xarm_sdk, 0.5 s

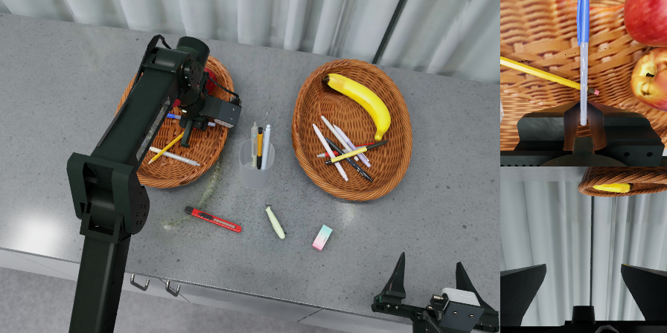R 245 -256 174, 100 -4 -6, 4 100 0, 84. L 541 174 28, 18 -11 -98, 97 -12 19, 7. Camera 93 10 775, 42 5 -90, 14 -99 1
right.set_servo_cartesian([244.8, -256.5, 174.3, -179.1, 86.6, 178.4])
right.set_gripper_position(850)
left.set_servo_cartesian([540.7, 174.2, 27.6, 168.9, 5.2, 82.2])
left.set_gripper_position(76)

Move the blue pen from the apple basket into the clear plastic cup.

right.set_servo_cartesian([244.8, -256.5, 174.4, -178.7, 86.6, 178.7])
left.set_servo_cartesian([541.3, 174.3, 57.6, 168.2, 5.9, 82.8])
left.set_gripper_position(0)
